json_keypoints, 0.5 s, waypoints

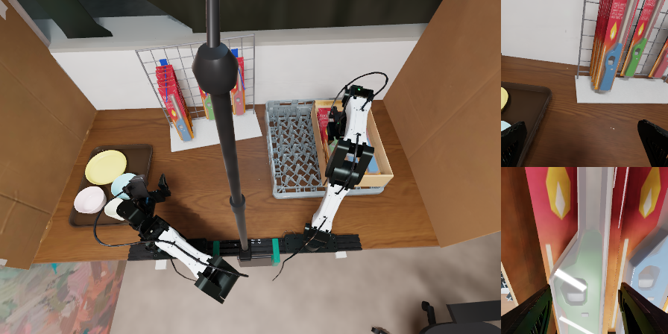R 361 -381 189, 0 -1 -100, -5 -100 1, 54. L 223 337 200, 99 6 -13, 7 -99 12, 91. Camera -186 -19 976, 49 -1 -87, -4 -100 -1
{"right": {"points": [360.5, -380.5, 309.0, 362.7, -344.5, 188.7, 359.3, -418.0, 189.2]}, "left": {"points": [103.8, 330.3, 215.9, 226.6, 282.2, 206.6, 218.5, 392.1, 193.2]}}

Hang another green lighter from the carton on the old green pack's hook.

{"right": {"points": [358.5, -379.8, 299.0, 359.3, -343.3, 178.9, 355.8, -416.7, 179.1]}, "left": {"points": [103.7, 330.0, 215.7, 226.5, 282.0, 206.0, 218.3, 391.9, 192.8]}}
